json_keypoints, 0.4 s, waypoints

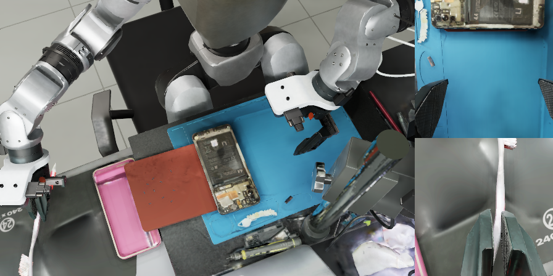R 121 -450 25, 56 -26 -79, -49 -87 -6, 6. L 200 -40 87, -8 -41 -91, -98 17 1, 82. Camera 466 -331 766, -41 22 -89, 48 88 0
{"right": {"points": [53.7, -418.4, 119.8, 127.4, -438.1, 26.3, 114.5, -461.0, 24.6]}, "left": {"points": [209.5, 8.4, 196.4, 149.5, -31.6, 87.9, 249.6, -49.4, 86.7]}}

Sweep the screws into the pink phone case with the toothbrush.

{"right": {"points": [34.6, -364.4, 179.8, 114.4, -364.2, 89.7, 107.1, -382.2, 85.4]}, "left": {"points": [209.5, 8.5, 196.3, 149.2, -31.5, 87.8, 249.8, -49.5, 86.7]}}
